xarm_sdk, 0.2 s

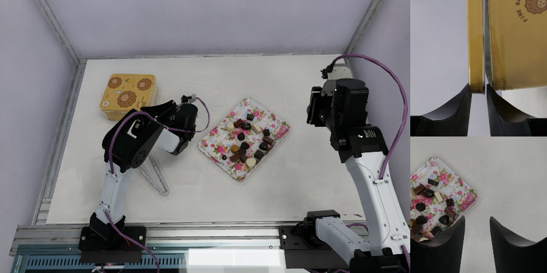R 301 -291 260, 86 1 -52, 1 -100 0, 30. L 426 232 80, 71 70 -7, -7 -3 -100, 17. Camera -171 0 948, 49 2 -87, 0 -100 -2
right.set_servo_cartesian([301.0, -291.0, 259.6, -179.8, -58.8, 0.6])
right.set_gripper_position(290)
left.set_servo_cartesian([425.7, 232.3, 79.8, -94.2, 1.6, -45.6])
left.set_gripper_position(168)

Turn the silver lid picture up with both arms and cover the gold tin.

right.set_servo_cartesian([301.0, -291.0, 259.6, -179.7, -58.8, 0.7])
right.set_gripper_position(294)
left.set_servo_cartesian([424.0, 228.8, 81.7, -94.1, 1.4, -46.1])
left.set_gripper_position(314)
